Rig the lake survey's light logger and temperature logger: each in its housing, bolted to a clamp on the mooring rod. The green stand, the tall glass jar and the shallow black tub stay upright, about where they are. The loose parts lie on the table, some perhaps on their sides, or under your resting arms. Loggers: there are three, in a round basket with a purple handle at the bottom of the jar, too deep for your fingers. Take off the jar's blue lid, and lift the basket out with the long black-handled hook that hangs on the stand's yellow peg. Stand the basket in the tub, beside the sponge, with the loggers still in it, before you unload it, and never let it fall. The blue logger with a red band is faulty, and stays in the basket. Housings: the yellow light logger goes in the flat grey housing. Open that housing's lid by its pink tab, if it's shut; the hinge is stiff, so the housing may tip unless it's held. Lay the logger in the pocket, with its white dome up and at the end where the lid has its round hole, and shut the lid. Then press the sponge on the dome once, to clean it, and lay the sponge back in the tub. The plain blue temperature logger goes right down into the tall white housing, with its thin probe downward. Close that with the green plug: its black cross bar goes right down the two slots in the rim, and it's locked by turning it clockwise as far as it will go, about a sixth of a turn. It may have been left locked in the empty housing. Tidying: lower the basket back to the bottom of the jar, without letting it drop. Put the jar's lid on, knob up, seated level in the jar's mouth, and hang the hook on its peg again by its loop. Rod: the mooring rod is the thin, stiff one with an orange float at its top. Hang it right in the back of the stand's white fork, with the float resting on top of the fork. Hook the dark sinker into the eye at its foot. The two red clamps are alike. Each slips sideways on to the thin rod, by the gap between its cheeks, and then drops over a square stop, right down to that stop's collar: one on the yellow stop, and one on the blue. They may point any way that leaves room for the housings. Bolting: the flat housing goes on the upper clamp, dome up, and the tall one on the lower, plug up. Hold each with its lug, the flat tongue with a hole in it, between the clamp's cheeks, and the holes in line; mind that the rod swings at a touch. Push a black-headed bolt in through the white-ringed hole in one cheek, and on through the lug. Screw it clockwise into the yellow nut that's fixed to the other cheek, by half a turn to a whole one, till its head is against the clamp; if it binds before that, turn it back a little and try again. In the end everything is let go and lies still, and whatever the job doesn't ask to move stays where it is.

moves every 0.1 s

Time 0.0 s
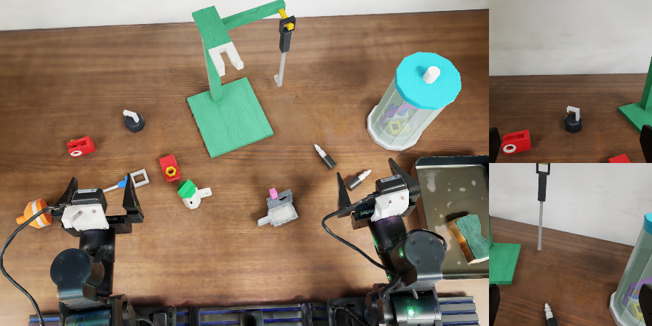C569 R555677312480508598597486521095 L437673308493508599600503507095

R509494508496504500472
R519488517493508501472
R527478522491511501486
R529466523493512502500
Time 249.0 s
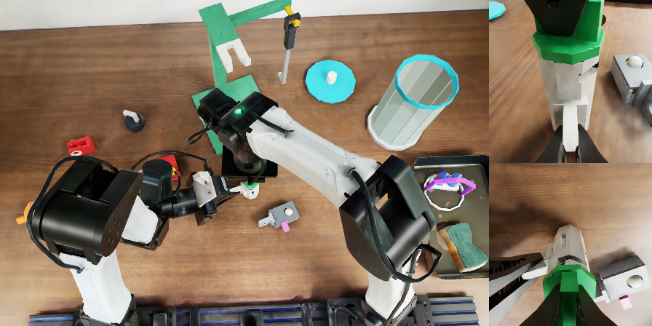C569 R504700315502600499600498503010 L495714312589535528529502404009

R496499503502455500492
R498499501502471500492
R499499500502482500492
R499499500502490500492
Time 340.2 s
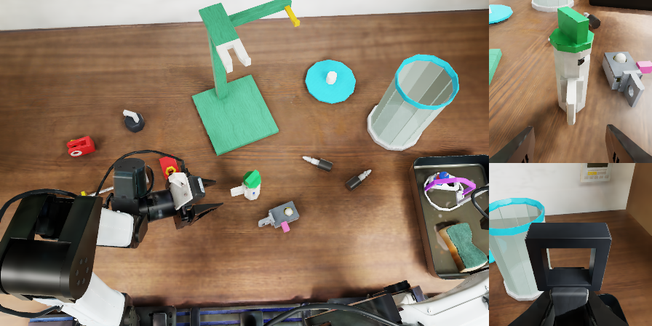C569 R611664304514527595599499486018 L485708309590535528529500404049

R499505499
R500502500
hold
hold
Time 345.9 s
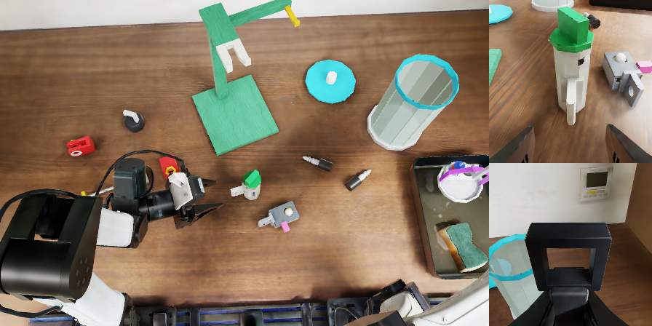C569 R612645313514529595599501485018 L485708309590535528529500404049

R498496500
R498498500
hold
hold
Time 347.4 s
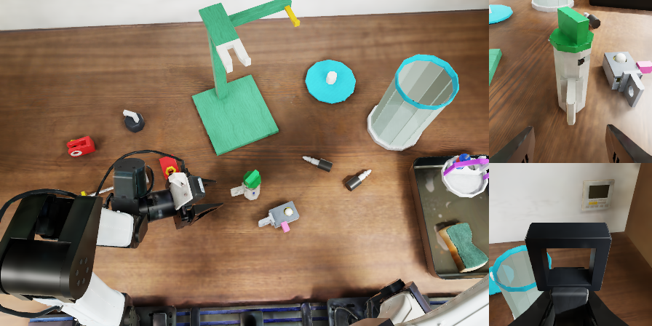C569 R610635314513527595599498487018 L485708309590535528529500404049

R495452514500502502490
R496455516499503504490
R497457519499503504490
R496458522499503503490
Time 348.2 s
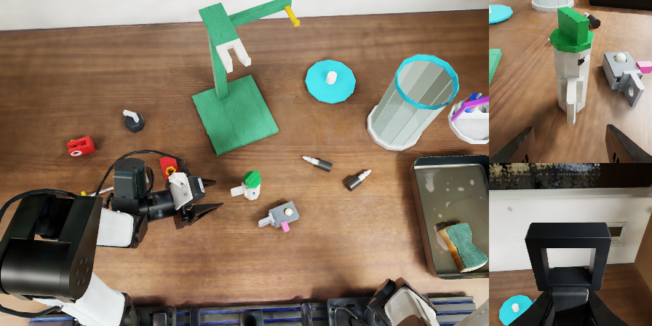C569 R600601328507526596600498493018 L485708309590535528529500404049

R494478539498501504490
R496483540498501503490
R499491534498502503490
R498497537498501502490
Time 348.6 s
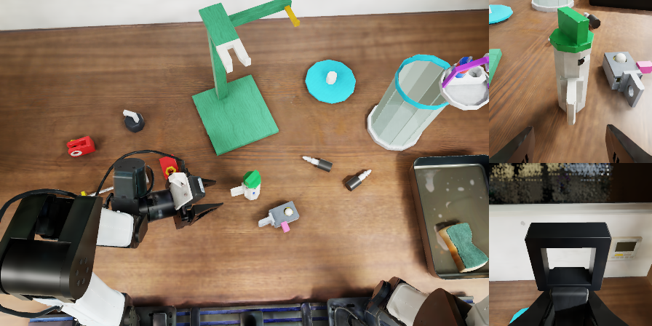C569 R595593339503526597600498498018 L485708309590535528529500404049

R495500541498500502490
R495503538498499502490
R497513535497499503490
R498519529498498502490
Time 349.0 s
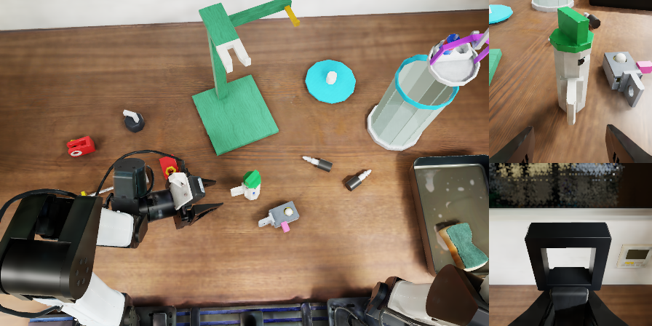C569 R592592349498526597600499502018 L485708309590535528529500404049

R497519526499497501490
R498523522497498502490
R500529518495499503490
R501531516495500503490
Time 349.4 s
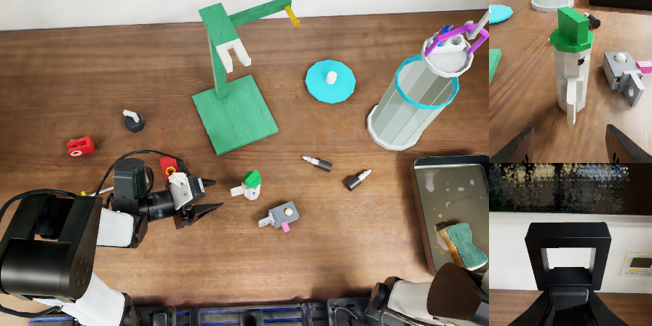C569 R591594353496524597600498505018 L485708309590535528529500404049

R502531513495500503490
R501527509496500502490
R500520505
R498517502
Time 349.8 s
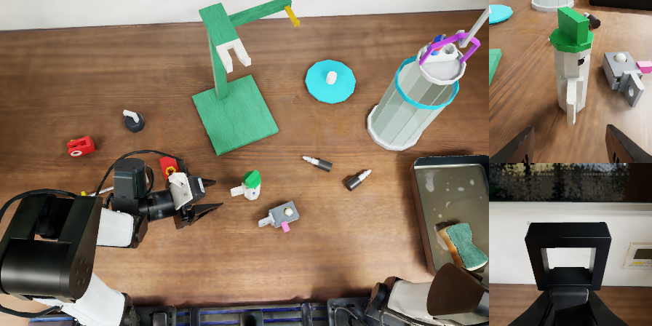C569 R592601355496528596600499505018 L485708309590535528529500404049

R497515500
R497511499
R497508500
R498507501
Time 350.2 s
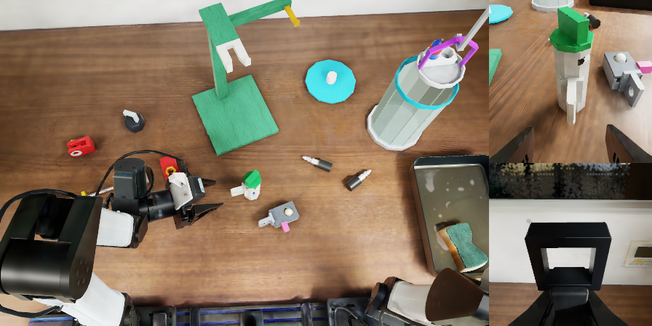C569 R592603355496528596600499505018 L485708309590535528529500404049

R498507501
R498507501
R498507501
R498506501
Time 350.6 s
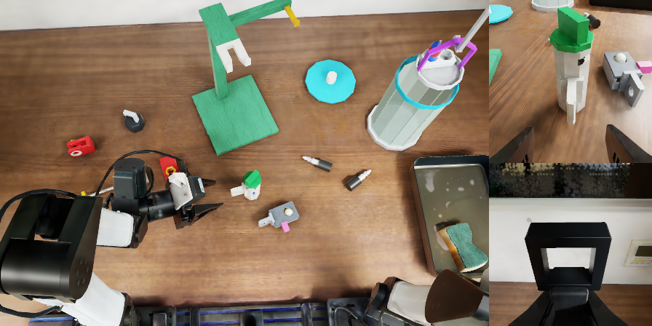C569 R592604355495528596600500505018 L485708309590535528529500404049

R498503500
hold
hold
hold
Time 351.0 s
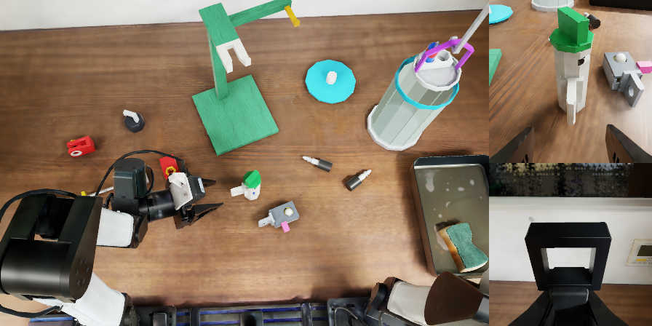C569 R591604355495528596600500506018 L485708309590535528529500404049

hold
R501501501
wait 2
R500504500
R500506500
R500507499
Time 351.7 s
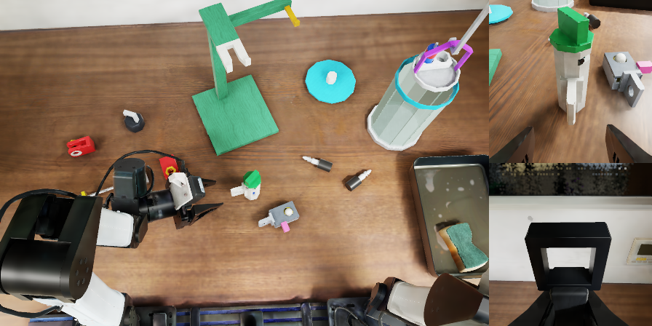C569 R591606355495528596600500505018 L485708309590535528529500404049

R499506499
R499504498
R499503498
R499508498499501501490
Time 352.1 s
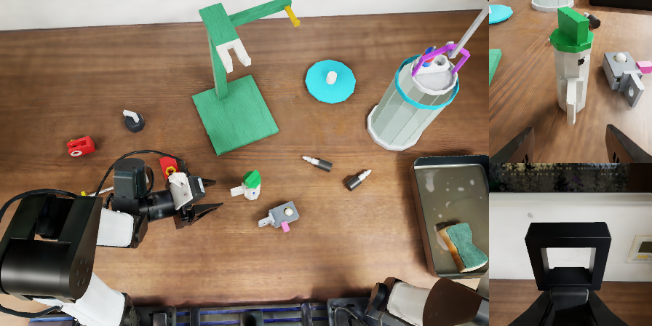C569 R591608355495528596600500505018 L485708309590535528529500404049

R499513498
R499515499
R500515499
R500514499
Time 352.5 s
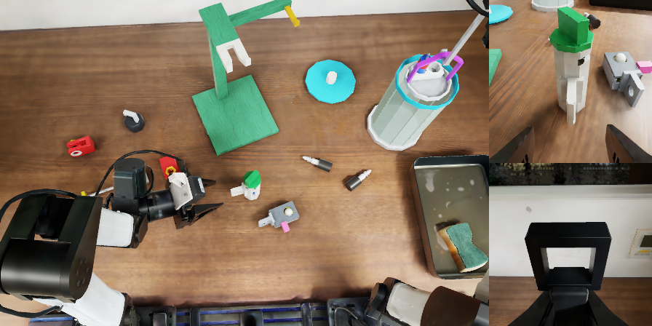C569 R591613355495529596600501504018 L485708309590535528529500404049

R500514499
R500513499
R500514499
R499524498499500500490
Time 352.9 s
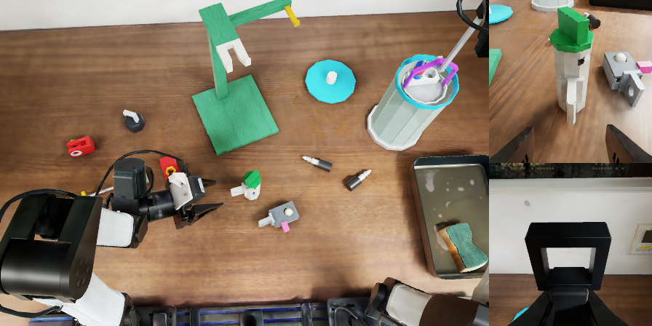C569 R591618355496529596600501504018 L485708309590535528529500404049

R499534497497499501490
R499531498497499501490
R500532499
R501533499
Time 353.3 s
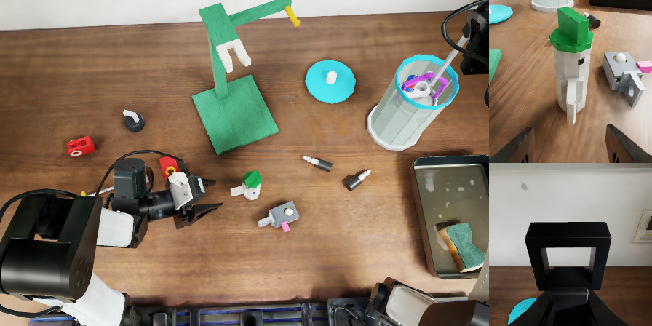C569 R591629355495530595600502504018 L485708309590535528529500404049

R500538498
R501541498
R501542499
R501542499
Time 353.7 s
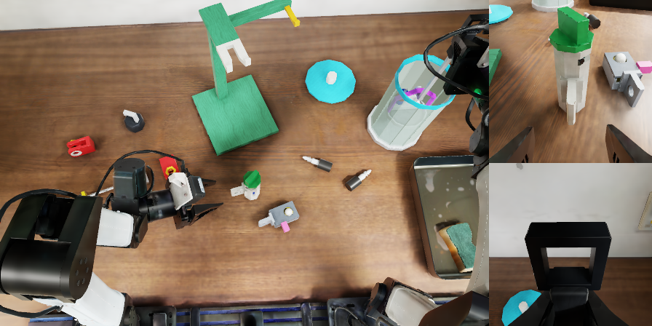C569 R590642354495530595600502504018 L485708309590535528529500404049

R501540498
R501536498
R501528498
R502517500
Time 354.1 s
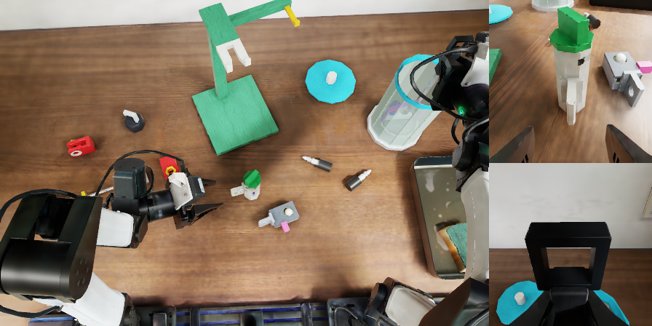C569 R590653354495530595600502504018 L485708309590535528529500404049

R503510502501500499490
R503511502
R502517502
R502521501
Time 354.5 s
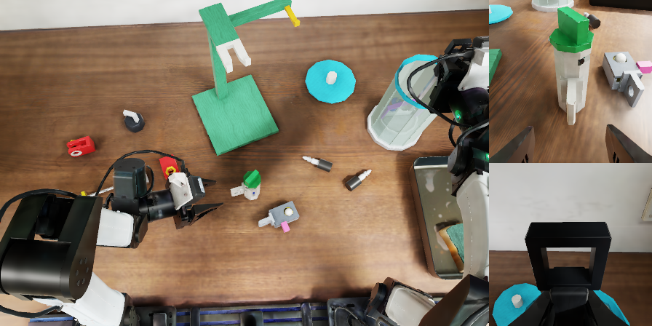C569 R590654354496527596600500504018 L485708309590535528529500404049

R502521502
R502519502
R503519503497500501490
R503519503497500501490
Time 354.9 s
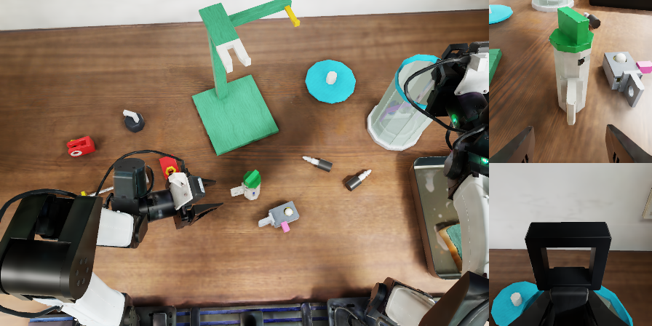C569 R590656354496526596600499504018 L485708309590535528529500404049

R503520503497500501490
R503522503497500501490
R503521504
R502518503
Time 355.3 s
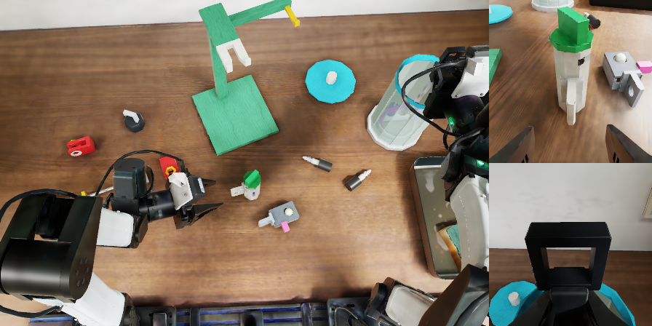C569 R590658354496525597600499504018 L485708309590535528529500404049

R502516503497500501490
R502516502497500501490
R502516502496500501490
R502516502496500502490
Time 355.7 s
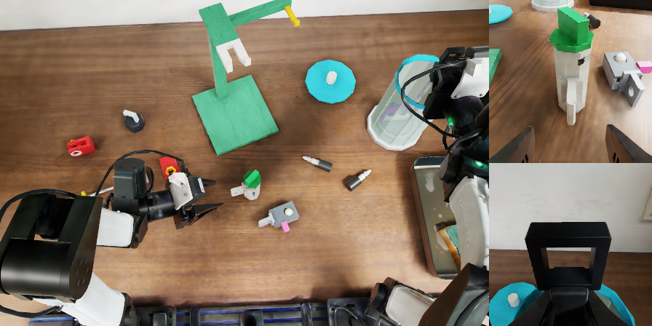C569 R590659354496524597600498504018 L485708309590535528529500404049

R502516502496500502490
R502515502496500501490
R501512501497499501490
R501508500
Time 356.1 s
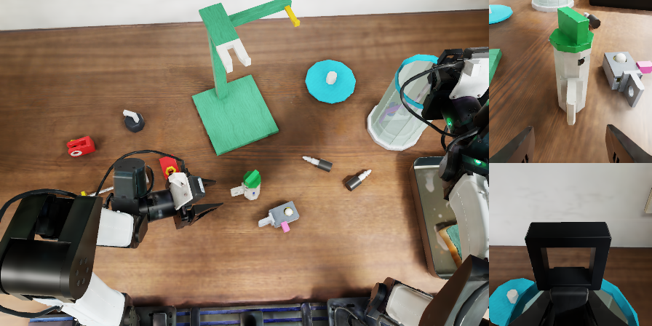C569 R590662355496527596600500504018 L485708309590535528529500404049

R501505499
R501503499
hold
hold
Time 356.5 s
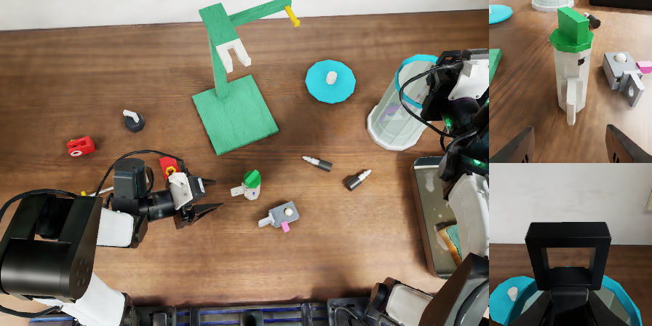C569 R590662355495527596600500505018 L485708309590535528529500404049

hold
hold
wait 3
R503496498501502499490
R507492495501503499490
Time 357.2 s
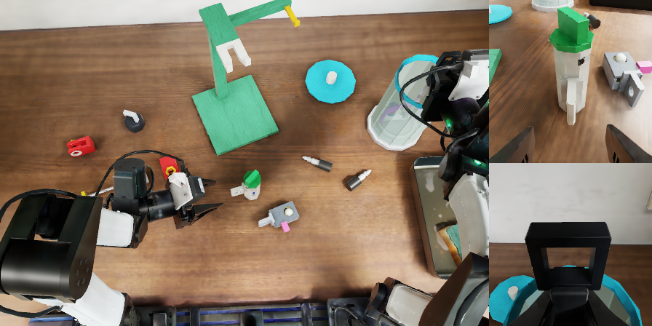C569 R591663354495527596600500505018 L485708309590535528529500404049

R506491491502503499490
R504490489502502499490
R501489486503501499490
R500488485503500498490
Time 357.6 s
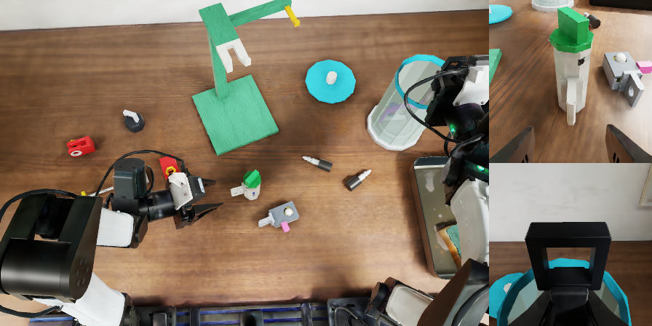C569 R593663351498528596600500502018 L485708309590535528529500404049

R498490485
R498490485
R497485490503499499490
R498480494503499498490
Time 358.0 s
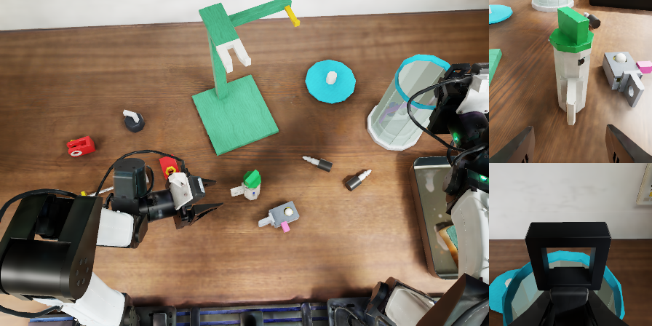C569 R593663348498528596600500503018 L485708309590535528529500404049

R498477497504499498490
R499472498505500497490
R500459500507500496490
R500448501509500496490
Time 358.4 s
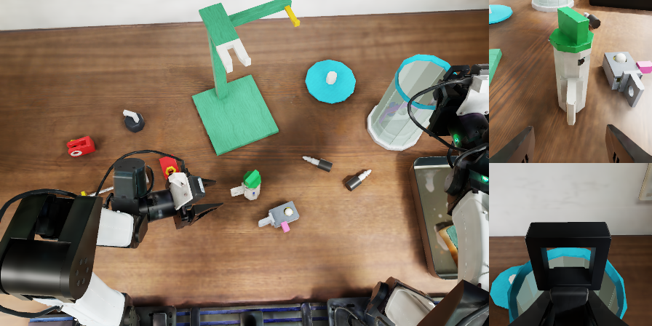C569 R592661347497529596600501503018 L485708309590535528529500404049

R500441501509500495490
R499443499508500496490
R498432499509500496490
R496418500510499495490
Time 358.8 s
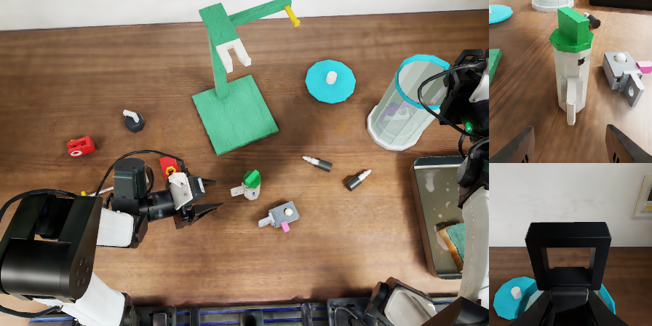C569 R593650348497528596600500503018 L485708309590535528529500404049

R496428500510499495490
R496432501508499496490
R496441502503499499490
R494442502500499500490
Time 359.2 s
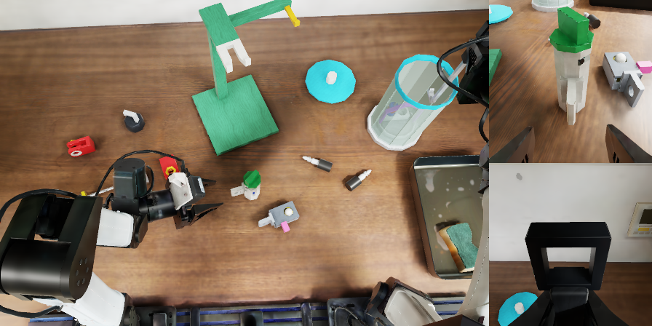C569 R593634348497526596600499503018 L485708309590535528529500404049

R492448502498498501490
R492464501
R493474502
R493483501
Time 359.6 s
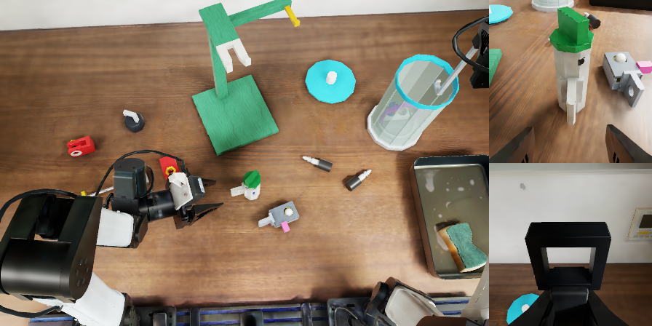C569 R593626349496530595600501503018 L485708309590535528529500404049

R493485501
R494484501
R494484500
R496486500
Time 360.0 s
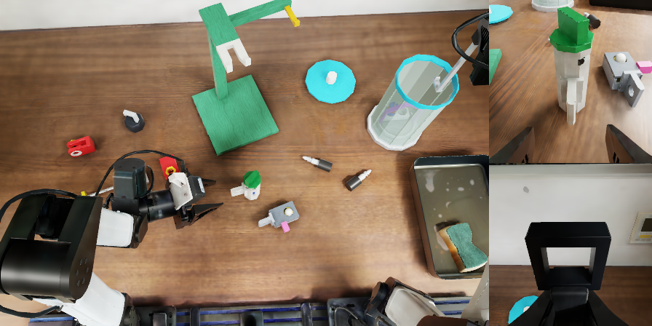C569 R591624349495528596600500505018 L485708309590535528529500404049

R498492499
R499496499
R499498499
R499498499
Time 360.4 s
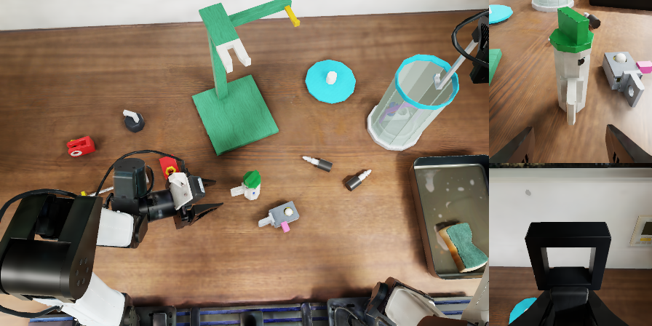C569 R591623349495528596600500505018 L485708309590535528529500404049

R500498499
R500498499
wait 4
R486497506502497500490
R473495512504494499490
R463498516504492499490
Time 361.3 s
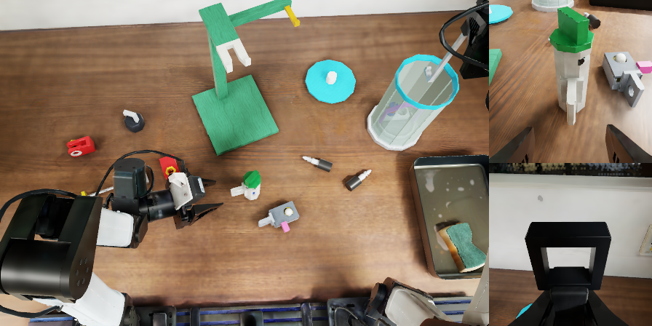C569 R584621351490524596599498511018 L485708309590535528529500404049

R464507517502492501490
R466515517499493502490
R468528518496495503490
R469539519494496503490
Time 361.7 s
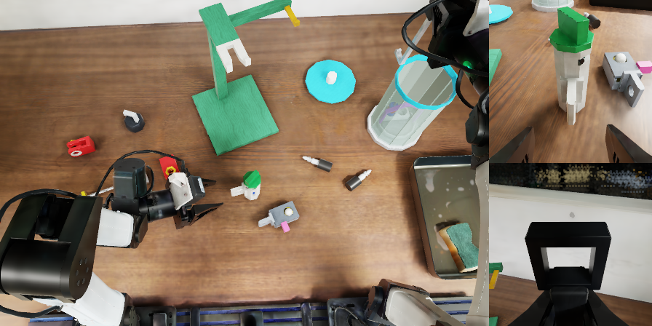C569 R570618356479519596597495523018 L485708309590535528529500404049

R470546519493496504490
R483540515493499503490
R485542514492500503490
R482544514493500502490
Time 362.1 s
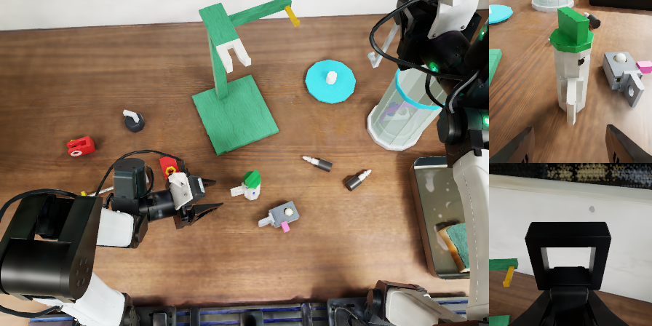C569 R561625359474520594596496528018 L485708309590535528529500404049

R475550515492498502490
R485546512491500502490
R487547512492501502490
R484547512494501501490
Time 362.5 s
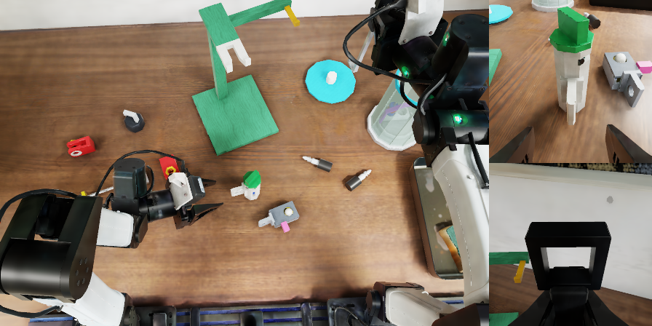C569 R554632362470521593595496531018 L485708309590535528529500404049

R477554513493500501490
R486550510491501501490
R488550510492502501490
R486548511494502501490
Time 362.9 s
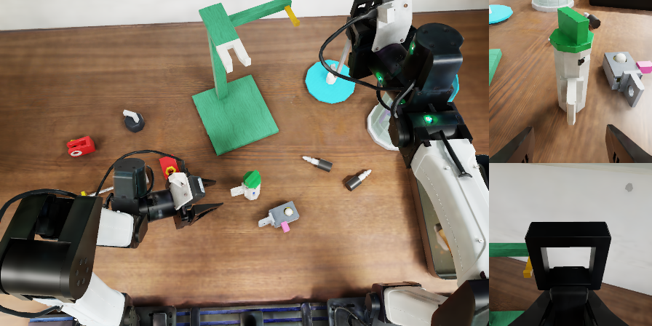C569 R547641365468522592594496533018 L485708309590535528529500404049

R479556512493501501490
R487551508492501501490
R488551507492501501490
R485548508494501501490
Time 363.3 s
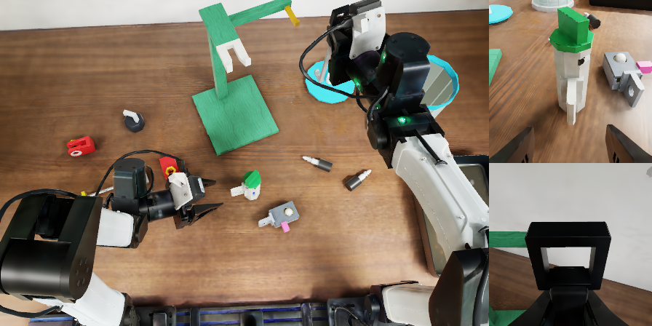C569 R540649369466522591594497535018 L485708309590535528529500404049

R478555510494500501490
R486552506492501500490
R488550505492501500490
R489543504495501501490
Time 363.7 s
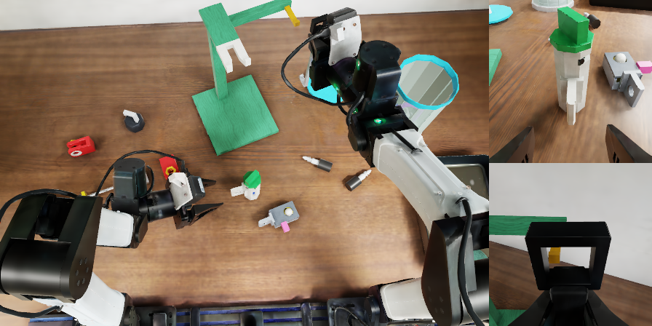C569 R533658372464523591593497537018 L485708309590535528529500404049

R487544504495500501490
R489547502492500501490
R494540501492501501490
R497530504494502501490
